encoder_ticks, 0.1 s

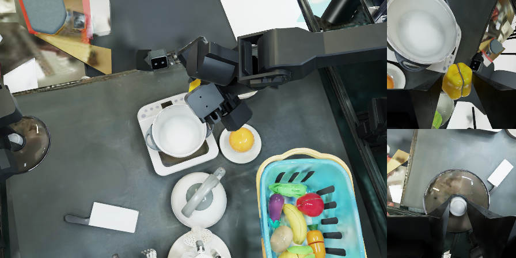R joints 36 69 69 -80 7 33, -139 -299 188, -4 22 -98, 97 22 1, 23. L joints -5 99 79 -42 13 -48, -164 70 139, -35 -37 -86, -80 -36 48, 43. Camera 119 -29 781, -30 9 -95, 27 96 1
2458,2832,2837,1136,2131,2420,23,1990,3171,2942,1574,2194,1504,43

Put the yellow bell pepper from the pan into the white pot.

2458,2832,2837,1136,2131,2420,17,2014,3212,2999,1532,2210,1493,38
